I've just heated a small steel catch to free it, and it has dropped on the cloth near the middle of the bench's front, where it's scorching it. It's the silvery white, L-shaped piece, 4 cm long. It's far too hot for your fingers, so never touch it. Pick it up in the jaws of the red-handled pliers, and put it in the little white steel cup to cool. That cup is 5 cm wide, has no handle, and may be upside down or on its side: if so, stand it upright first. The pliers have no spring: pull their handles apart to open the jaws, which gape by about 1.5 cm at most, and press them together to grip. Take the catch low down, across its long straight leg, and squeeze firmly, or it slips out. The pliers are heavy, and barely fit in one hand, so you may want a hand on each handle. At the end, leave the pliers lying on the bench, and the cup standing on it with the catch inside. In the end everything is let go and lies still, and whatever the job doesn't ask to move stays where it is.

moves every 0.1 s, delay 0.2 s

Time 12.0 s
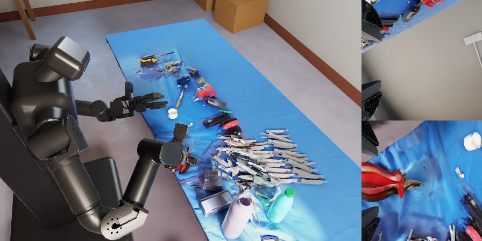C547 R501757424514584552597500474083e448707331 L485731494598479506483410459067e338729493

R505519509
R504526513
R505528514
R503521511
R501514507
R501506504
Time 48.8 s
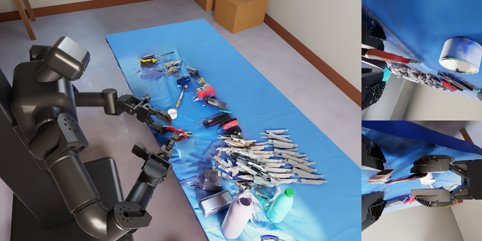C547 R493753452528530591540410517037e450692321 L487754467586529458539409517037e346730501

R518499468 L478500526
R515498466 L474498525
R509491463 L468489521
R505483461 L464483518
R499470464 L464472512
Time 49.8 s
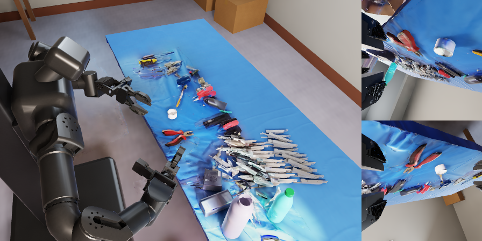C547 R499738421529530591540410517037e440669307 L461738483586528458538409517038e322715509

R498500501
hold
hold
hold
hold
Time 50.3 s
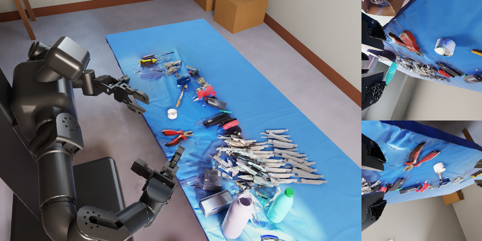C547 R499736420529530591539410517037e439667306 L460737484586529458539409517038e320713508

hold
hold
hold
hold
hold
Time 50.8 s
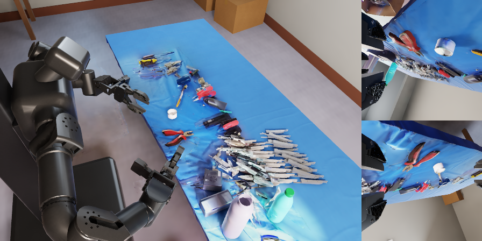C547 R498736420529530591539410517037e439667306 L459737484586529458539409517038e320713508

hold
hold
hold
hold
hold
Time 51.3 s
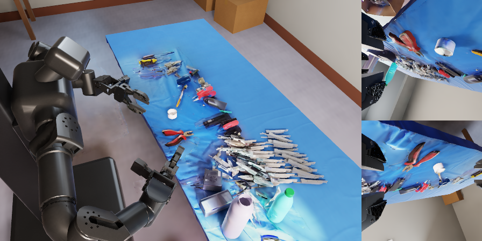C547 R498736420529530591539410517037e439667306 L459737484586529458539409517038e320713508

done
